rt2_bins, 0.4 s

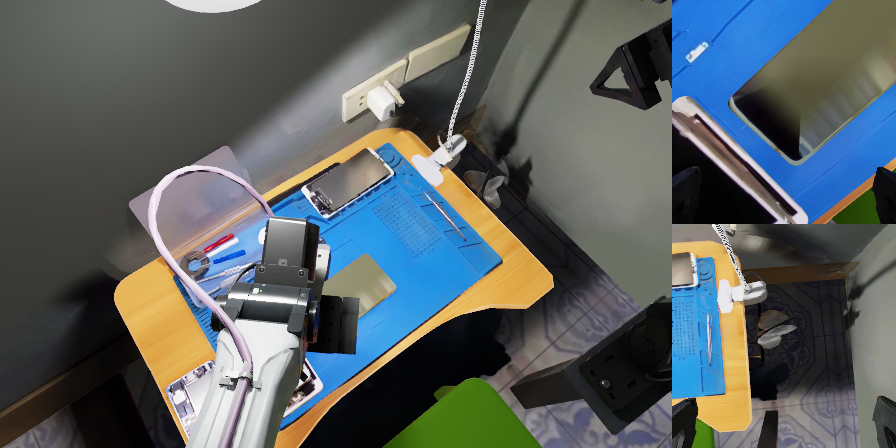R 280 -360 305, 48 -2 -88, 0 -100 2, 90. L 279 80 75, 13 -20 -97, -61 -79 8, 89. Camera 130 129 707, 36 -23 -90, -53 -85 0

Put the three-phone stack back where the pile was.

0 128 128 128 128 128 128 0 128 146 126 126 131 183 1
